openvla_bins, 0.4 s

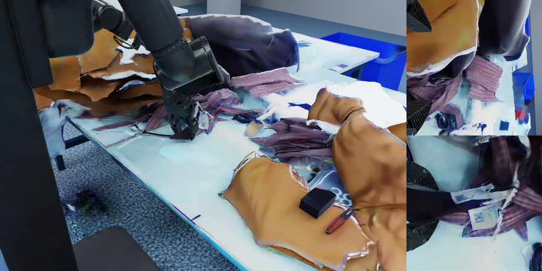R -60 -4 1276, 13 72 68, 87 25 -43, 46. L -96 -297 1377, 69 29 67, 53 44 -73, 105. Camera 657, 0 -86 -51

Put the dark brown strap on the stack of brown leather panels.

113 134 97 128 128 127 3 128 128 128 128 128 128 255
